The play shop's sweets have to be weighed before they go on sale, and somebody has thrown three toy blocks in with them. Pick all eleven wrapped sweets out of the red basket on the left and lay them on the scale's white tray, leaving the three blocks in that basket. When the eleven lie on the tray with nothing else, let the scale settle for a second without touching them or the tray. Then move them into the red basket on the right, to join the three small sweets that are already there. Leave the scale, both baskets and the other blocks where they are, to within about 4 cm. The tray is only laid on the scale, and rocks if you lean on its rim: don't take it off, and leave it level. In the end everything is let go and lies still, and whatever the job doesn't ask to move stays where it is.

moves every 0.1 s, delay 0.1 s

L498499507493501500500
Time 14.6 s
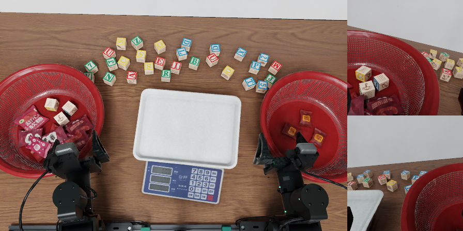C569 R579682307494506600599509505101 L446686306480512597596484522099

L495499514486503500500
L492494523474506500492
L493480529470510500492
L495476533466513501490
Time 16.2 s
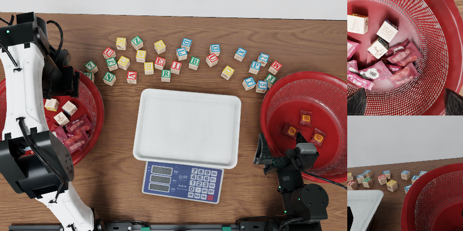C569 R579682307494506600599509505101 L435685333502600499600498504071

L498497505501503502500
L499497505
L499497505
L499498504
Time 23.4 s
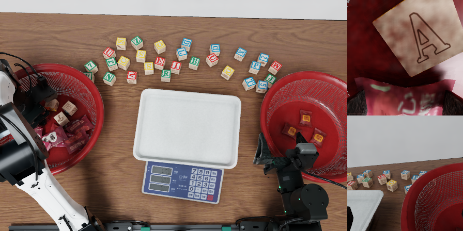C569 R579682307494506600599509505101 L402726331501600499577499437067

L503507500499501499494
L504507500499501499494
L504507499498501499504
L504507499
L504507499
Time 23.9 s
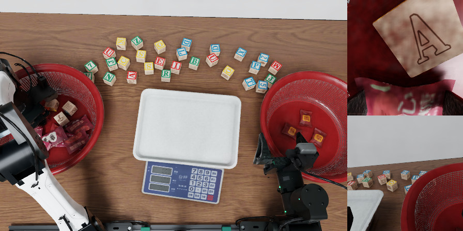C569 R579682307494506600599509505101 L402726331500600499577499437067

L504507499
L504507500
L504507500
L503507500
L500497504502500499508
L498487508504500501500
L496471511508500503500
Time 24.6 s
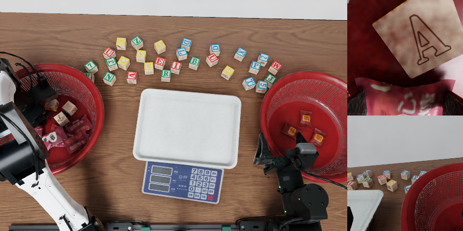C569 R579682307494506600599509505101 L402726331500600499577499437067

L494456514512500506500
L497431510511494505500
L502407504509488505500
L514396501508477504500
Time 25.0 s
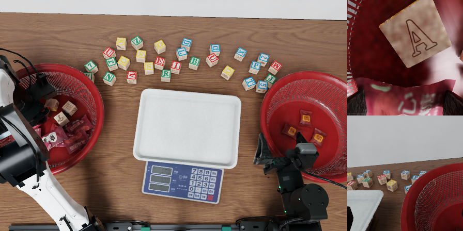C569 R579682307494506600599509505101 L403719331500600499578499438067

L525398499507469504500
L543418494505463503500
L554435491504460502500
L555454489504464502500
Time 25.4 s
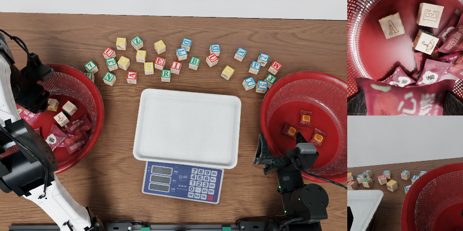C569 R579682307494506600599509505101 L415694330500600498591499459067

L550465489504468502500
L536476487503475501500
L524483487502481500500
L511486490502487501500
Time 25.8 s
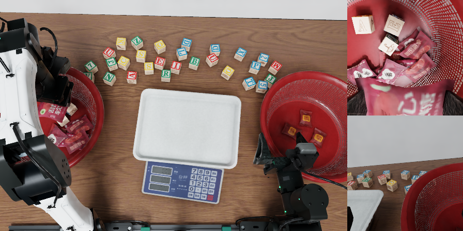C569 R579682307494506600599509505101 L432686328500600498599500483067

L503487491503492501500
L501486492503495501500
L500486492503497501500
L500485493504498501500
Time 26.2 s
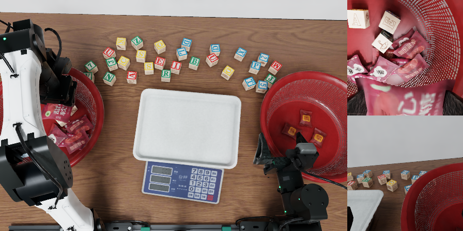C569 R579682307494506600599509505101 L433686328500600497600499491067

L500485492504498501500
L499487493503499501500
L499493496
hold
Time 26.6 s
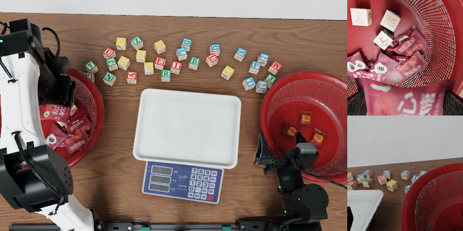C569 R579682307494506600599509505101 L434683326499600501600501492067

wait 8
L507501501
L515502501
L535502503
L554500506
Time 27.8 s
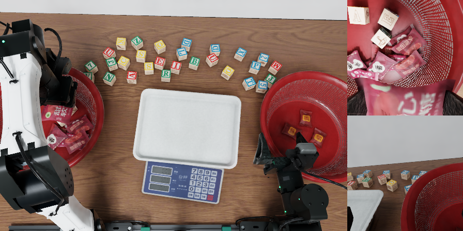C569 R579682307494506600599509505101 L436683326500600499600500492067

L569497507
L575495508503498501500
L577495507503497501500
L577495508503496501500
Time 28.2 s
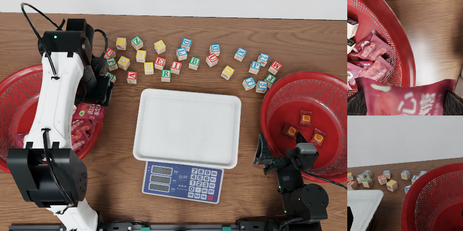C569 R579682307494506600599509505101 L459684328499600497599500486067

L577496512503495500500
L577498515503494500500
L576500513502494500500
L575500513502495500500
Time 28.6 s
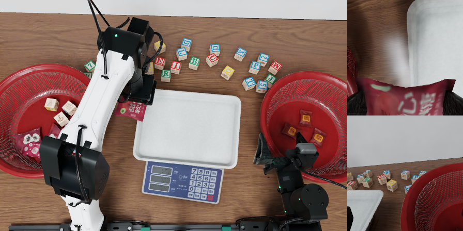C569 R579682307494506600599509505101 L486684330499600499599501484067

L564499512504495499500
L554499512506495497500
L536498509504495498500
L526497508503496498500
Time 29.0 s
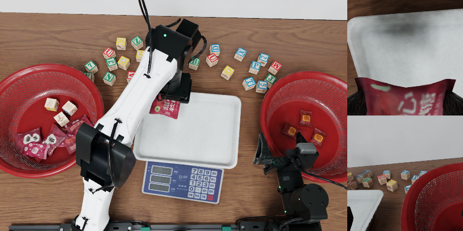C569 R579682307494506600599509505101 L506684332499600501599501485067

L515499506502497499500
L510500505
L507499504
L506499504
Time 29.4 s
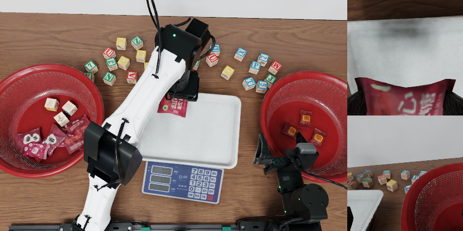C569 R579682307494506600599509505101 L510684333500600502599500488067

L506500503
L506500503
L505500503
L503500502
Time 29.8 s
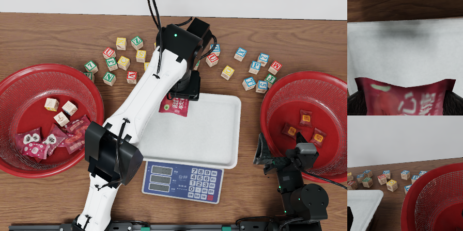C569 R579682307494506600599509505101 L511684333500600503599500488067

hold
hold
hold
L508500498
L515500496
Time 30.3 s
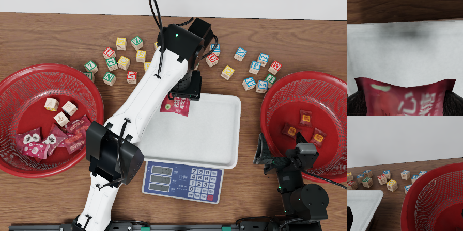C569 R579682307494506600599509505101 L512684334501600503599500489067

L535501488502499499500
L551502482504498498500
L564507476504497498500
L569511477504495499500
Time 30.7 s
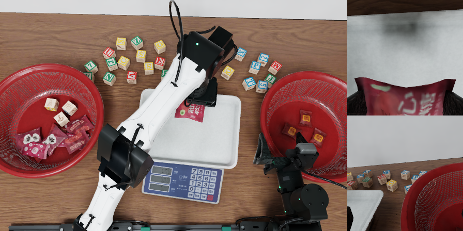C569 R579682307494506600599509505101 L525684328502600505599499486067

L557525484502494501500
L541537489500493504500
L518540496499494505500
L504537504501494503500
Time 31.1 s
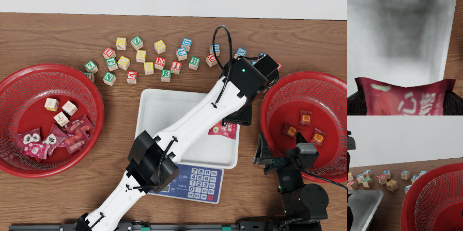C569 R579682307494506600599509505101 L546693320502600505599498486067

L495527505501496502500
L490517501501497503500
L492500503503498501500
L493492503503499500500
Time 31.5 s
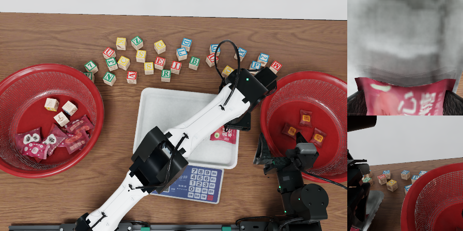C569 R579682307494506600599509505101 L547705321499600503599501490067

L494489503503499499514
L494489503503499499513
L494490503503499499508
L494490503
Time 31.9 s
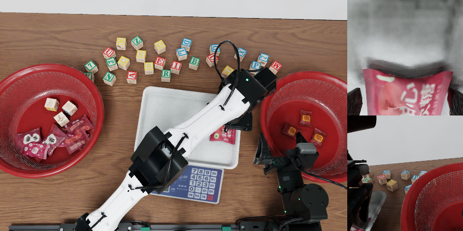C569 R579682307494506600599509505101 L547705321499600504599501490079

L495492503
L496495503
L496497503
L497497503
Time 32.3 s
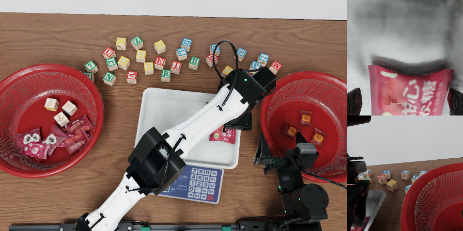C569 R579682307494506600599509505101 L546703321500600505600501490079

L499497502
L500498501
hold
hold
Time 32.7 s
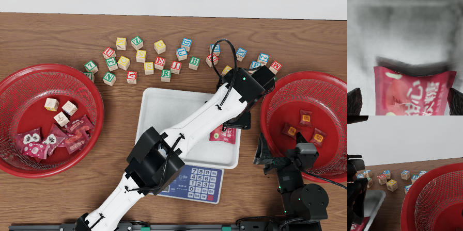C569 R579682307494506600599509506101 L545703321500600506600501491079

L501491499
L501483499
L489465500501496500500
L477456500501492500500
L452465499502485500500
L435472501505480498500
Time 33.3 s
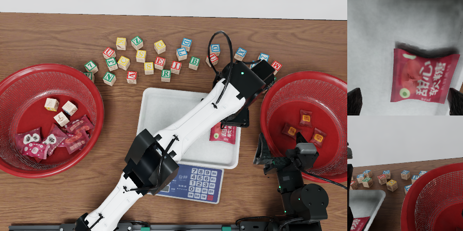C569 R579682307494506600599509505101 L540694320497600505600503495079

L420484496505475500495
L417497493503473502495
L418508492501472503495
L419511493500471503495
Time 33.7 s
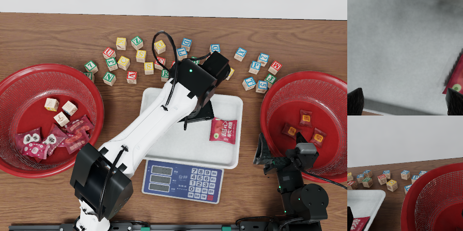C569 R579682307494506600599509505101 L514686319498599511598500522075

L418510493501469503495
L419508493502468503495
L420507493502468503495
L420508493502469503495
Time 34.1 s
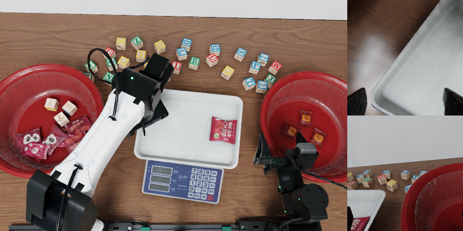C569 R579682307494506600599509506101 L485688316492599512584500555069

L420509493501470502495
L420509493501471502495
L420509493501473502495
L421510493500475502495
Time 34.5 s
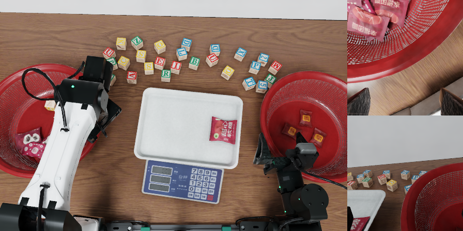C569 R579682307494506600599509506101 L456689315486598513557497582063

L423511493499478502495
L425513495499481501495
L436515496497487501495
L447518498495491499495
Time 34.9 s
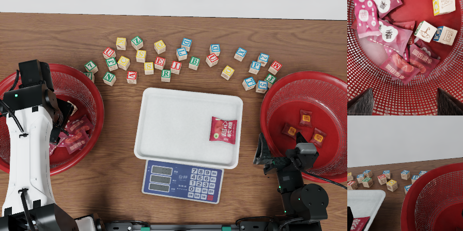C569 R579682307494506600599509506101 L429690313480597513529493596057

L465515502496497499500
L475509506498499499500
L487503508
L493502509
